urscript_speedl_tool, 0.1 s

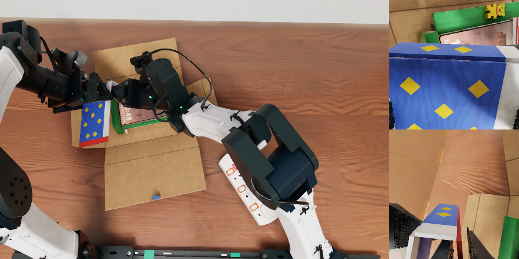R -207 609 364, -91 30 30, 40 84 37, 14. L -251 591 328, 46 87 17, 89 -46 1, 92. Camera 750, -1 92 39, 100 1 0

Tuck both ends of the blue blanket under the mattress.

speedl(in_tool([-0.016, -0.015, -0.123, 0.00, 0.00, 0.00]), a=5) # right
rq_move(200) # right
speedl(in_tool([-0.005, 0.000, -0.003, -0.02, -0.03, -0.05]), a=5) # left
rq_move(65) # left
